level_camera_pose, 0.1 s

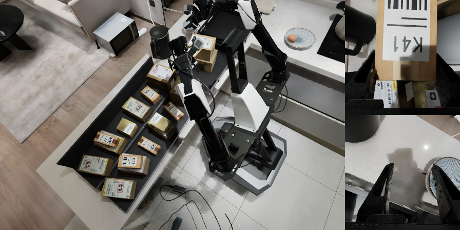R 15 763 1006, -68 64 34, 24 -24 94, 44. L 9 682 650, 10 66 75, 72 47 -51, 56. Camera 929, -10 90 42, 99 11 0
R504691501432564534524476594044 L502670412510566575572547449056

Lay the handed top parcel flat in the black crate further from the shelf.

R507678487426564521503472596058 L502670412510566575572547449015
